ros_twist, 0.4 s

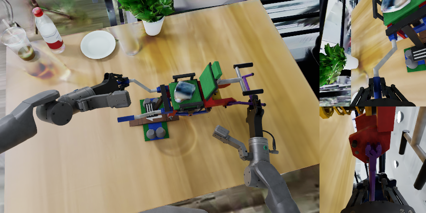R 529 -251 129, 100 1 -1, 1 -3 100, 26. L 524 175 189, 68 -55 -49, -67 -21 -71, 13. Camera 123 25 878, 43 4 -90, 10 -100 0

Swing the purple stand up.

right_twist: {linear: {x: -0.079, y: 0.002, z: 0.001}, angular: {x: 0.00, y: 0.00, z: 0.00}}
right_gripper: {position: 0.028}
left_twist: {linear: {x: 0.000, y: 0.000, z: 0.000}, angular: {x: 0.00, y: 0.00, z: 0.00}}
left_gripper: {position: 0.000}
